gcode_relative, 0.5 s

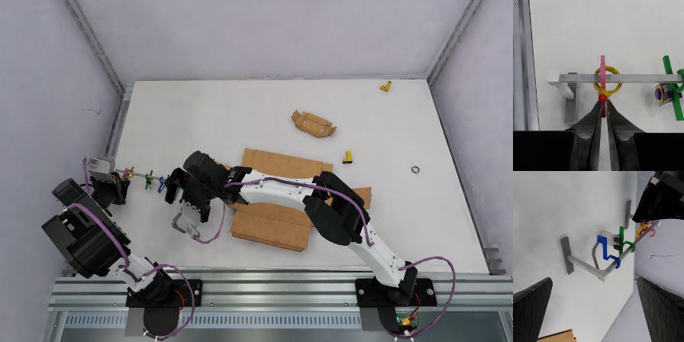R 261 276 92, 1 80 -61, 16 60 79, 85. L 317 455 54, 91 -20 -35, -21 -98 1, 4. Camera -167 21 946, 50 4 -87, 0 -100 -4

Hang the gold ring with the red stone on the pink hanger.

T1 G91 G1 X0.0 Y0.0 Z0.0 A0.0 B0.0 C0.0 S85.3
T2 G91 G1 X-0.2 Y0.1 Z-3.7 A-0.2 B-1.3 C-0.3 S0.0
